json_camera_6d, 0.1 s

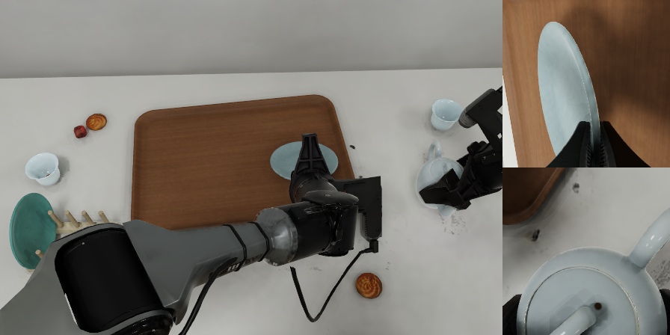R 293 23 684, -45 27 85, 72 -45 53, 73. L 88 20 716, 0 -19 98, 6 98 19, 5. Camera 672, -2 -56 -83
{"right": {"position": [0.293, 0.023, 0.684], "rotation": [-0.522, -0.853, -0.004, 0.724, -0.446, 0.527], "gripper": 0.073}, "left": {"position": [0.088, 0.020, 0.716], "rotation": [0.998, -0.062, -0.007, 0.062, 0.980, 0.189], "gripper": 0.005}}

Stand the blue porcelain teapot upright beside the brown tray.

{"right": {"position": [0.293, 0.023, 0.684], "rotation": [-0.522, -0.853, -0.004, 0.724, -0.446, 0.527], "gripper": 0.067}, "left": {"position": [0.091, 0.026, 0.728], "rotation": [0.999, -0.033, 0.005, 0.031, 0.979, 0.199], "gripper": 0.000}}
